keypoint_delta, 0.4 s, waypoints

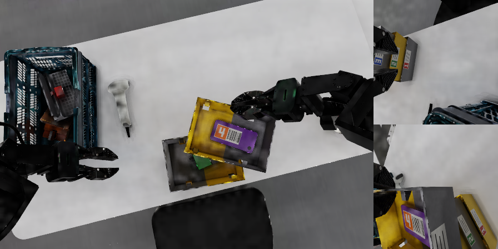R 126 642 121, -71 70 3, -24 -20 -95, 3. L -201 681 -24, 59 80 -6, -16 19 97, 23. Camera 853, -1 99 12, 100 1 0

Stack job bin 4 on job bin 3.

R437495482498499452509501460 L500500500501499496499501505
